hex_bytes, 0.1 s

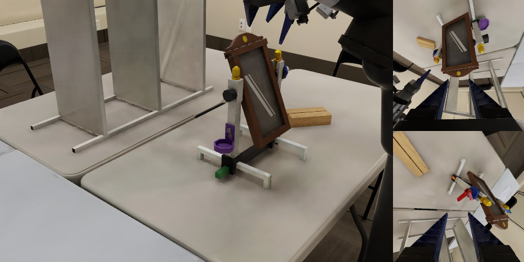R 250 337 1256, -29 90 -34, -17 -39 -90, 51. L 151 236 1050, -14 87 47, -89 10 -45, 51. Camera 640, 0 45 89, 100 0 0

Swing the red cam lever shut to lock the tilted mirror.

done
